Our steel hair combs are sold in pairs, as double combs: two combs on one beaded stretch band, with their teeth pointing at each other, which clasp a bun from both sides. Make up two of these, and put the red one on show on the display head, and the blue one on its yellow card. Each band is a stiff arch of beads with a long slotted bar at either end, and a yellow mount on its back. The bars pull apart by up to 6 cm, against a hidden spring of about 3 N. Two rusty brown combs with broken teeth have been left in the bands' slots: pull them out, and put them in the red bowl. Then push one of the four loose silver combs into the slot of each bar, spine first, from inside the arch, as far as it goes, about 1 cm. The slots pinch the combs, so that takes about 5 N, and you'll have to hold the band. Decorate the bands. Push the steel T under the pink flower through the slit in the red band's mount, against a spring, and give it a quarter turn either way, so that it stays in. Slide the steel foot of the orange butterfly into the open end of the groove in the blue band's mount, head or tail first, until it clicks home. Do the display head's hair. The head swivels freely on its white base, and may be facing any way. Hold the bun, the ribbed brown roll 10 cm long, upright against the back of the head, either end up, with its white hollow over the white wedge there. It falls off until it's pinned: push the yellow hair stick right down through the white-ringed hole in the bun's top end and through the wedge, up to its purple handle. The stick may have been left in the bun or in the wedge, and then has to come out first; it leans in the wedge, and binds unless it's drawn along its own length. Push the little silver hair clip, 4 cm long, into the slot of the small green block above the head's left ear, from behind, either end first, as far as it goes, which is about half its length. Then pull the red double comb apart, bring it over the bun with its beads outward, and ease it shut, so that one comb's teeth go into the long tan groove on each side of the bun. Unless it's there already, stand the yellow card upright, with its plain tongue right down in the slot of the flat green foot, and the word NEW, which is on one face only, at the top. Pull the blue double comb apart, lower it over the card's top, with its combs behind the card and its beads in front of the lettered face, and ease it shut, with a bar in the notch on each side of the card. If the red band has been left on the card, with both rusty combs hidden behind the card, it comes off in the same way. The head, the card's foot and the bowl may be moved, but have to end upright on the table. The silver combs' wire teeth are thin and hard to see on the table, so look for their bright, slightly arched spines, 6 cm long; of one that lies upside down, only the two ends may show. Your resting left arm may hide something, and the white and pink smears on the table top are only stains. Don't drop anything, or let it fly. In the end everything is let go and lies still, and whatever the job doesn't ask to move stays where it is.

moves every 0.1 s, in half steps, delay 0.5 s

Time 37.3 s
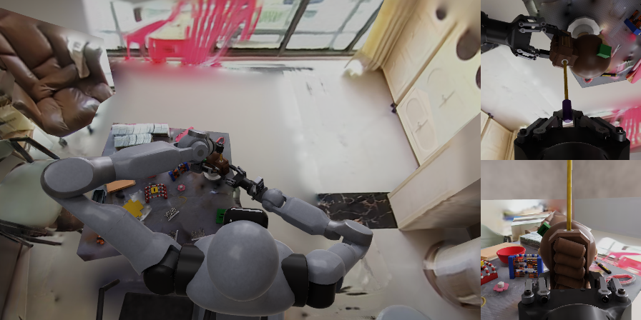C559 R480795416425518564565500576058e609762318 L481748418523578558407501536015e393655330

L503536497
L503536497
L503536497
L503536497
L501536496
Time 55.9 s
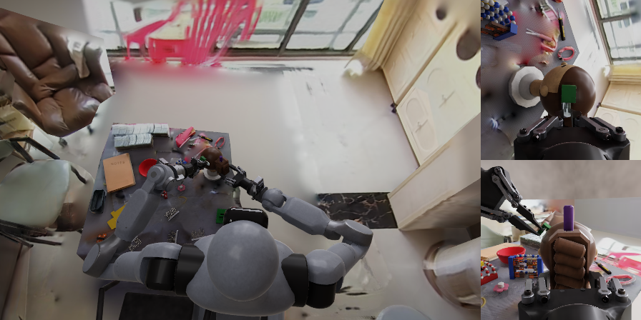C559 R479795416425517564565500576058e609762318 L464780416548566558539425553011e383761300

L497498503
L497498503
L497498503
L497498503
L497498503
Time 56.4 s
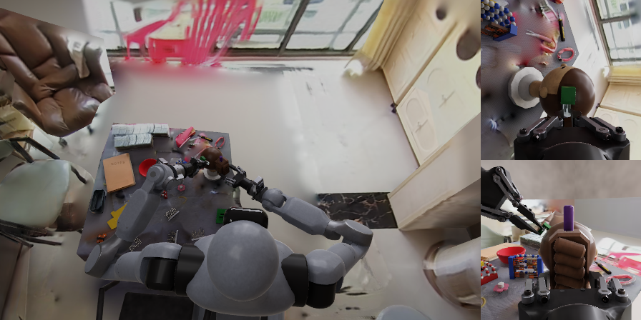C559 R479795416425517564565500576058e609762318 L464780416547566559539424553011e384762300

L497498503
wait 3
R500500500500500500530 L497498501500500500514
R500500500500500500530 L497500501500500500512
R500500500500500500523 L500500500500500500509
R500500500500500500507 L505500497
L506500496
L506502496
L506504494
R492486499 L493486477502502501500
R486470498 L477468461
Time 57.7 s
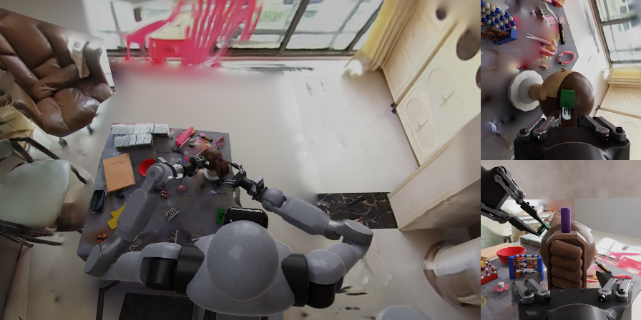C559 R479795416425517564565500576086e609762318 L463779417547565559539424553021e383762300

R480456496 L469478458511508512500
R478454497 L467498460518514523500e485486438
R477462486501494504500 L470512457521516526500e490490427
R479466474503490505500 L471512461524514525500
R477482455506480508500 L470518457521514526500
R471492442508470513500 L470516457521516526500
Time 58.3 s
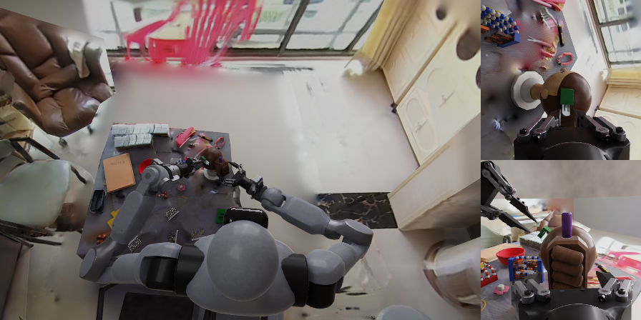C559 R478791416426518564565500576086e609761319 L457775413545565562542424549022e381759293

R463506446506468513500e489516494 L469516458521516526500
R457512457507468511500e473524504 L469516458521514526500
R454506474507474511500 L469518458522514524500e495450414
R459506489505478510500 L469518458522516524500e487432418
R478504495503488505500 L467524460517518526500
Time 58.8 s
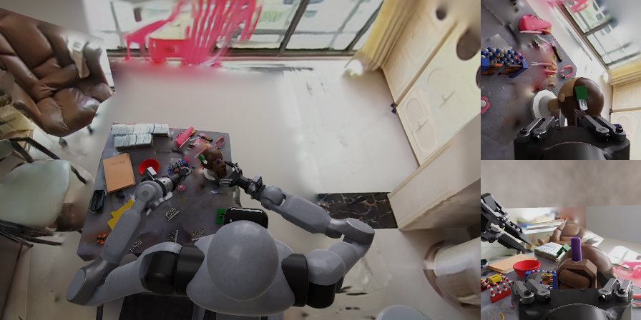C559 R472783408416510553554501584086e609761320 L447777404537561570567430525022e378754275

R493504502 L468524462515518524500
L464522469513518523500e492436453
L461526470511518523500e482424465
L461526472511522523500
L458530474508522521500
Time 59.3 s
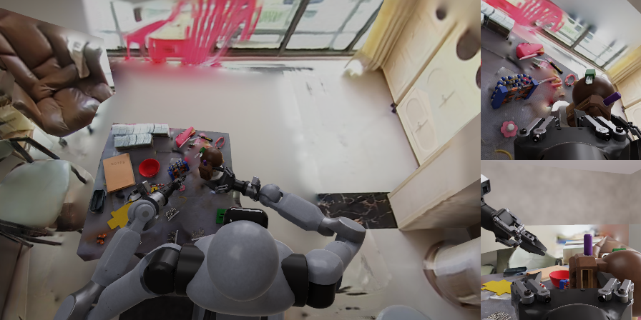C559 R462785401406500534534501594087e604764322 L438780397533552578584446500022e379745255

L456528481506520521540
L457526484503522522540e482454503
L458528486501524521540e479454514
L458528488499524521533
L454530491497524522521
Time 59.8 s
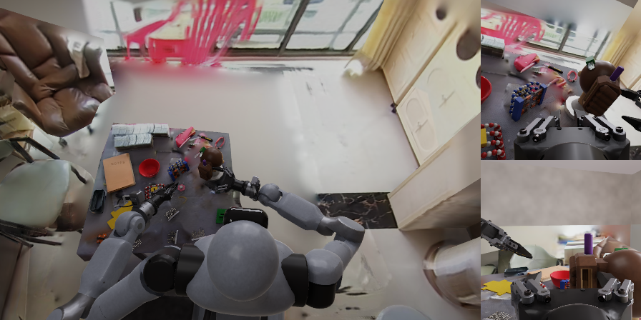C559 R462785401406500534534501594087e603764322 L428784391538549579592467477022e377733246

L454528493497526522510
L454528498493528521500
L454530500491528522500
L454528504491528522500
L453530501487528521500
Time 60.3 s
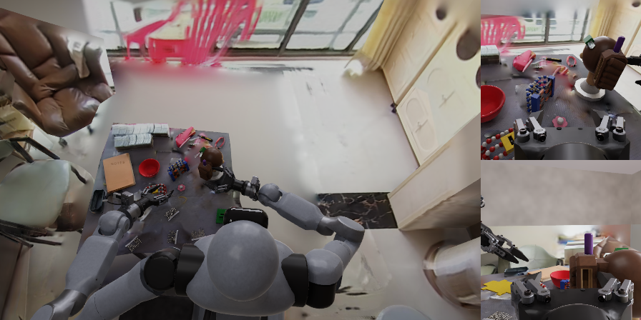C559 R462785401406500534534501594087e603764323 L418790388544555571589487455083e373723249

L453530503487528521500
L453530508487528521500
L454532506487530521500
L454530506487530521500
L453530503485528520500
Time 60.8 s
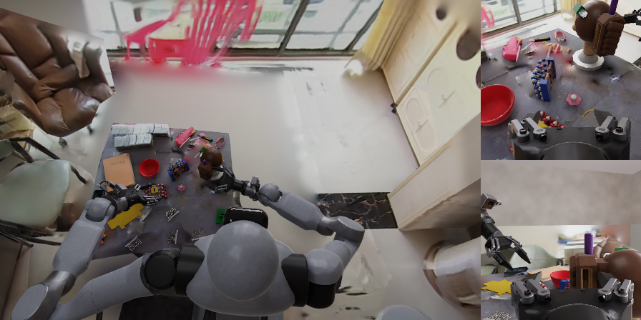C559 R462785401406500534534501594087e603764323 L407796389549569554574500433085e367716263

L452530505485528520500
L472520503492516512500
L475518500492514510500
L472522495490518511500
L474520502492518512500
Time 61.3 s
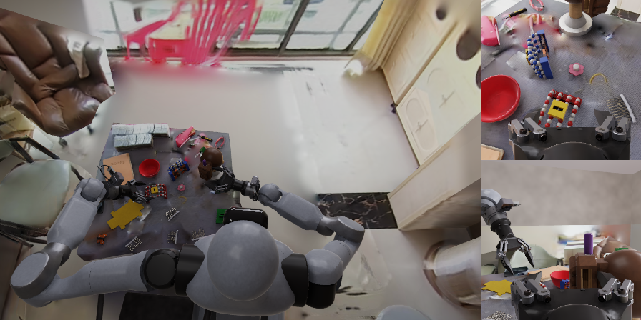C559 R462785401406500534534501594087e603764323 L395803391546583532552504415085e363710281

L485516495494508506500
L488514492494506506500
L488514492494510506500
L490512497494510506500
L489514496494508506500
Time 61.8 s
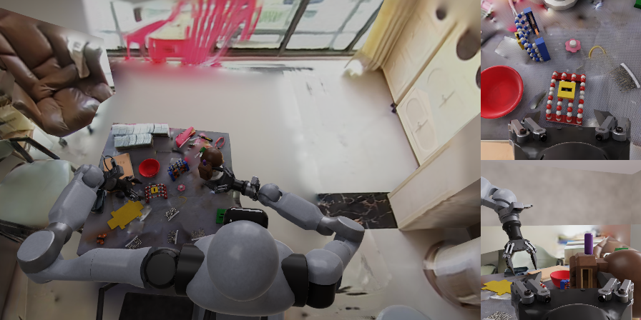C559 R462785401406500534534501594087e603764323 L388807393540590519535504407085e362707293

L489514494494508504500
L490514492494508504500
L490512492494506504500
L496508492495504503500
L498506493
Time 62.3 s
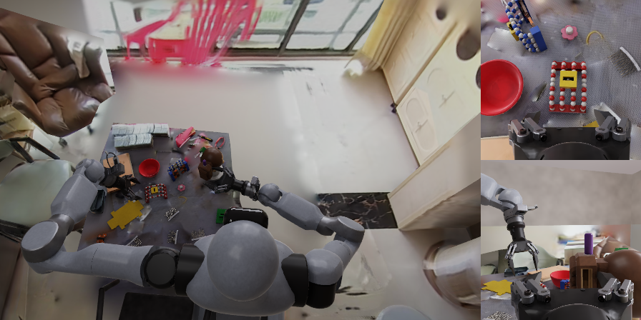C559 R462785401406500534534501594087e603764323 L384809393535593513528503404085e363705299

L501506492
L502506492
L503506490
L503506490
L503506490
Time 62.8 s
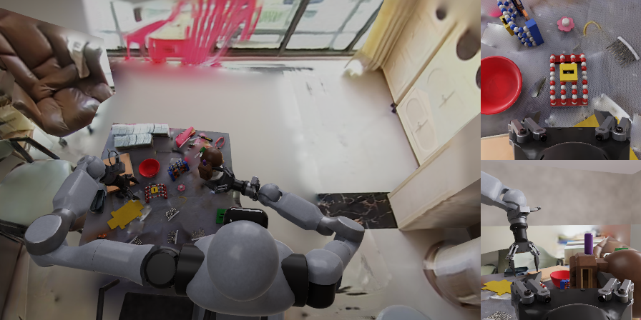C559 R462785401406500534534501594087e603764323 L382810393533594510523502403085e364705303

L502506492
L502506492
L502504494
L504504495
L504504495
L503502497
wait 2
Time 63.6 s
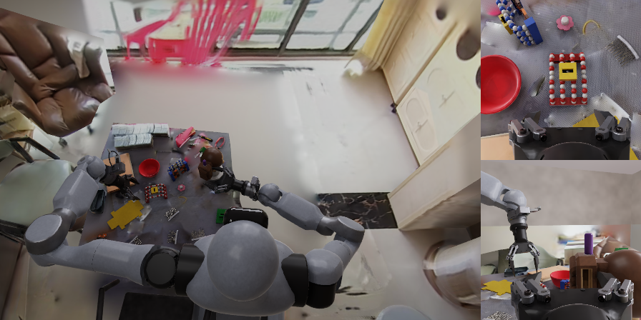C559 R462785401406500534534501594087e603764323 L382811393533594509523501403085e364705304

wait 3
L508520501
L514538502
L513540500
L506532500
L504522501
L504518501
L503516503
L501516503
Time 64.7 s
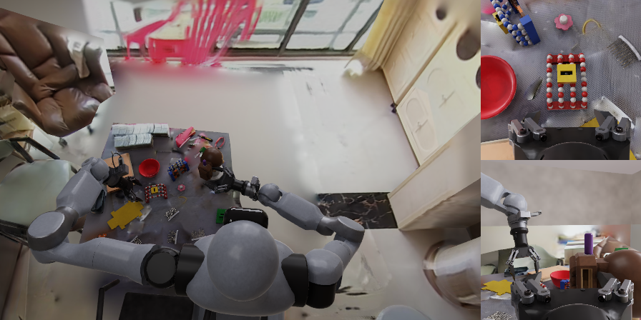C559 R462785401406500534534501594087e603764323 L385816393533594509523501403085e364704306

L501514503
L501512503
L501510503
L501510503
L499506502502500501472
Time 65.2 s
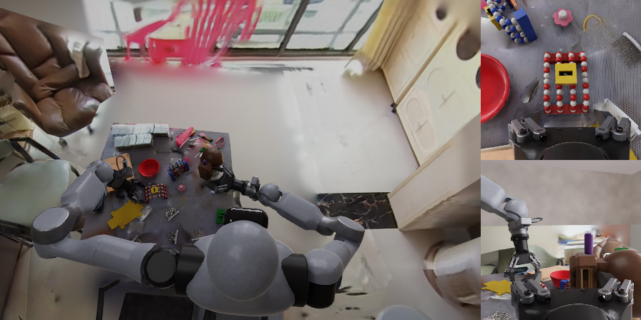C559 R462785401406500534534501594087e603764323 L386821393533594508523500403085e365705309

L497502501502500501472
L497500501500500500481
L497500501500500500487
L497500501500500500487
L497500501500500500487
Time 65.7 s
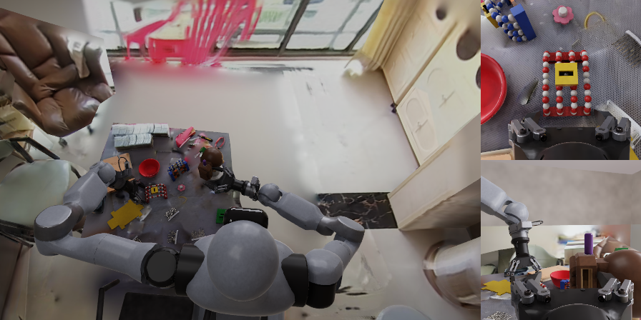C559 R462785401406500534534501594087e603764323 L387824393533594509523501403077e365705311

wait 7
R529500488 L503474499
R557500479 L504450499503502499490
R566502479 L508440507507502498490
R561492480497502501500 L523452507512508496490
R564484479495504503500 L536462506515514492490
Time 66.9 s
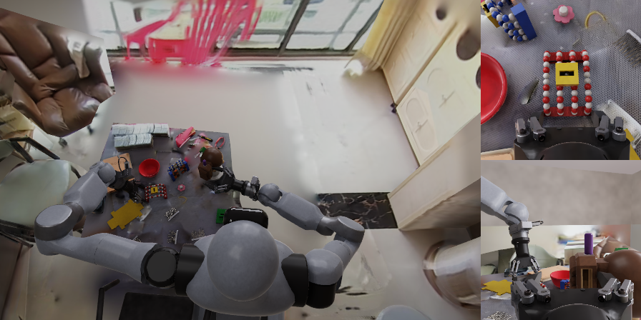C559 R462785401406500534534501594087e605763321 L387824393533594509523501403071e365705309

R561484480497504503500e540486450 L535468501515512492490
R560482478497504503500e538486447 L539470502518514491490
R564482477495506503500 L546472502520518490490
R559482479497506501500 L542476501518516491490
R542484461495510503500 L546474500521516492490
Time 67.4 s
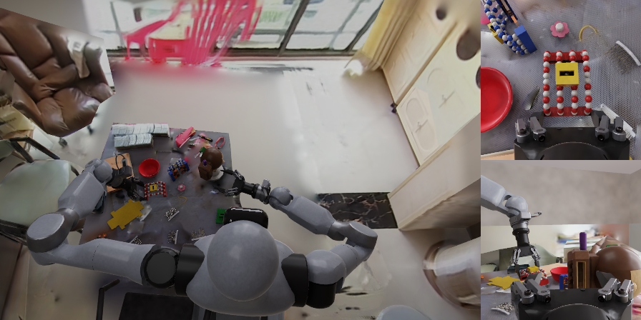C559 R478784397407500536536502593087e614759314 L390813392536593511518505402071e364705302

R533484444490514505500 L552470502526518492490
R517490447490510505500 L542476499519514494490
R504492474459504522500e504504468 L544474500521514494490
R501496492426500541500e495518477 L554468501528518490490
R501498498416500544500 L564464498533520490490
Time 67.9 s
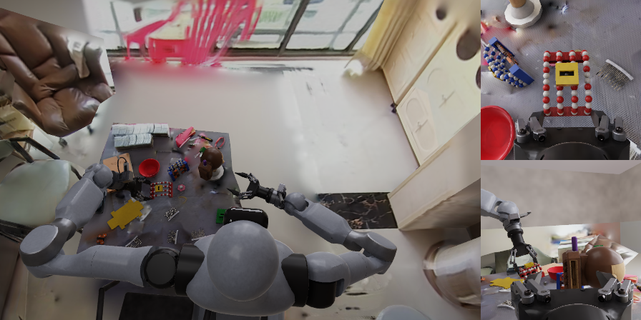C559 R492780392409500542542506591087e623754302 L400808392545587521505521402071e362707294

R502500501417500542500 L563466495532520492490
R500498500418500545500 L565466494532520492490
R500498500416500544500e489524477 L564466496532520492490
R500500500417500542500e487524475 L565466494532520494490
R502498501416502544500 L565466494532518494490e505522472
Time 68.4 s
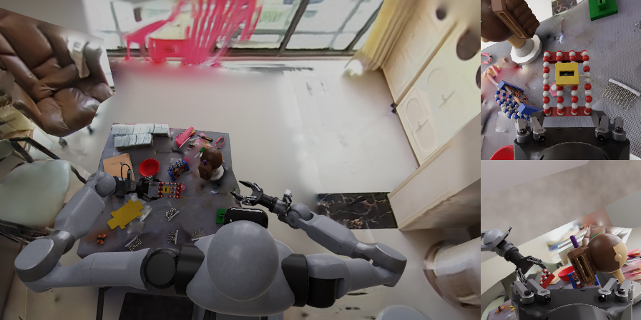C559 R494779385411500546538557573087e626753293 L413801392555577532492543410071e362709285

R501498498416500544500 L567466495534518492490e505524472
R499498497419500543500 L566464497534516492490
R488498473451508528500 L563466495532514494490
R474500443480514510500e493518445 L561468495532514494490
R476500446490510505500e491516451 L542478495522510497490
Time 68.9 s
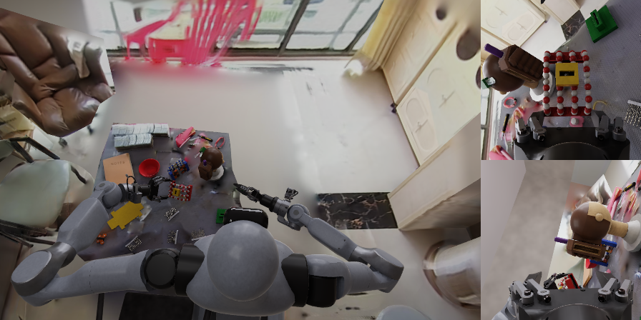C559 R494779385411500546503600505087e624757289 L428793391566563542481567429071e363711278

R460498468496506505500 L535480495520508498490
R447504481499506504500 L539474498524508497490
R442508477496504505500 L541476497523508495490
R467506485 L526484498512504496490
R474506489497502501500 L511494499
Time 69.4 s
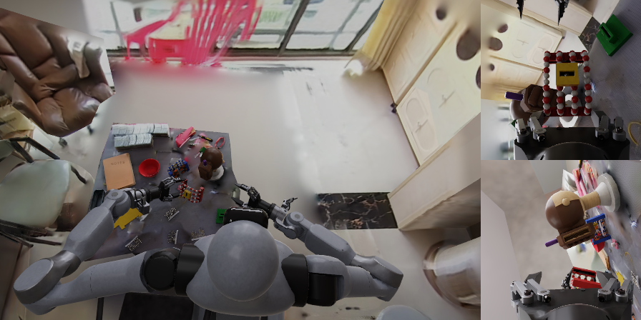C559 R491779377414501552481592466087e622761283 L442786389574548548476585452071e364715274

R471508491 L503494503e498486508
R469506486496502501500 L501494503e498486508
R478506491e479520487 L502496501
R480502489e481518487 L502496501
R487502496 L501496503
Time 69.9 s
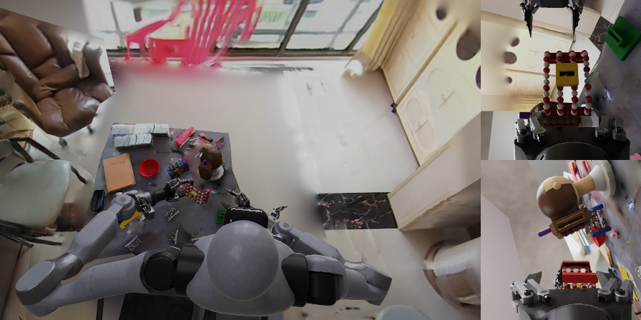C559 R481780375417500555477591466087e616768281 L449783389577539550476591465071e364716273

R488502498499502502500 L501494503
R489506496 L501496503
R487506494 L501496503
R490506497 L502496501
R494504498 L502496501e498490506
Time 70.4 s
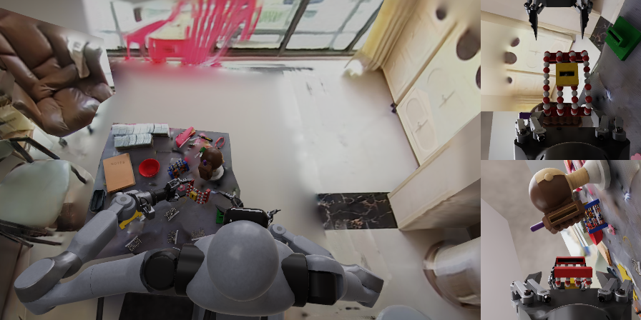C559 R475781372417500556477591465087e612772280 L449783389577539550476591465071e364714274

R498504499 L501496503e498490506
L502496501
L501494503
L501494503
L501496503
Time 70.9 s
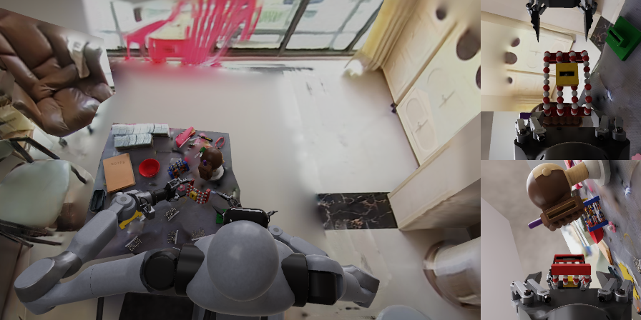C559 R472782372417500556476591465087e610774280 L449783389577539551477591465071e363714274

L502496501
L502496501
L502496501
L502496501
L502496501
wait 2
R489502507498502499500
R479502512
R477498513
R484500516
R487500513
R488500511
R488498511
